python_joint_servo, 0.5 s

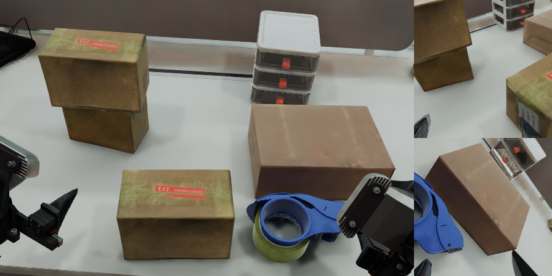R joints 27 30 25 -19 10 -49, 245 -215 172, 88 24 -42, 48 -50 72, 65. L joints -3 24 16 -6 20 13, 253 230 170, 88 -39 -27, -43 -89 -12, 73. Camera -117 10 623, 73 1 -69, 5 -100 3
right.servo_j([0.464, 0.518, 0.435, -0.334, 0.168, -0.857])
right.gripper.move(0.065)
left.servo_j([-0.053, 0.423, 0.276, -0.106, 0.341, 0.233])
left.gripper.move(0.073)

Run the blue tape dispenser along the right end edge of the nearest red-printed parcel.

right.servo_j([0.606, 0.785, 0.610, -0.464, 0.284, -1.101])
right.gripper.move(0.048)
left.servo_j([-0.158, 0.609, 0.413, -0.175, 0.334, 0.310])
left.gripper.move(0.064)
